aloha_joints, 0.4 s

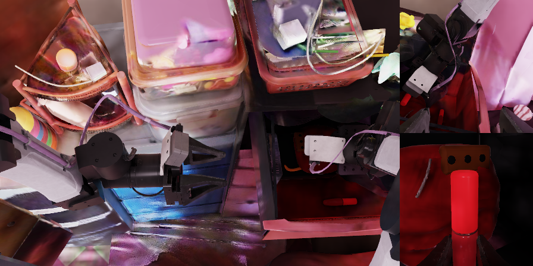R joints -2 131 68 -2 -21 -113, 456 -344 140, 43 29 -85, 83 25 50, 15. L joints -49 129 49 81 17 -13, 258 -121 331, 30 -95 3, -93 -29 22, 50. Camera 40 -154 941, 40 12 -91, 29 -96 0
[-0.851, 2.243, 0.857, 1.413, 0.299, -0.226, 0.55, -0.034, 2.294, 1.188, -0.043, -0.360, -1.974, 0.17]

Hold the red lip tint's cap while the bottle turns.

[-0.851, 2.243, 0.857, 1.416, 0.302, -0.226, 0.56, -0.025, 2.346, 1.199, 0.000, -0.344, -1.965, 0.00]
